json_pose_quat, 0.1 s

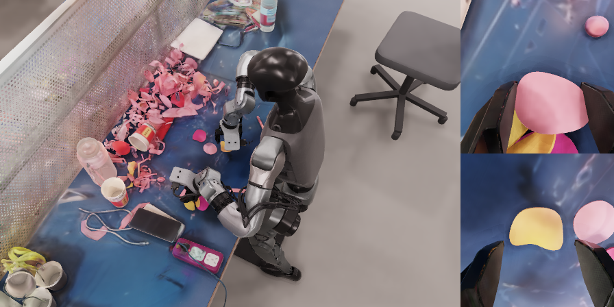R 204 -14 35, 10 5 -99, 84 52 11, 57. L 238 220 20, 54 9 -84, 20 -98 2, 50. Camera -163 660 1158, 25 -48 -84, -89 -46 -1
{"right": {"position": [0.204, -0.014, 0.035], "rotation": [0.031, 0.485, 0.873, 0.046], "gripper": 0.057}, "left": {"position": [0.238, 0.220, 0.020], "rotation": [0.019, -0.953, -0.099, -0.284], "gripper": 0.050}}

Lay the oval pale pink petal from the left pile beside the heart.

{"right": {"position": [0.205, -0.032, 0.061], "rotation": [0.021, 0.507, 0.861, 0.044], "gripper": 0.056}, "left": {"position": [0.241, 0.212, 0.052], "rotation": [0.016, -0.952, -0.072, -0.296], "gripper": 0.039}}
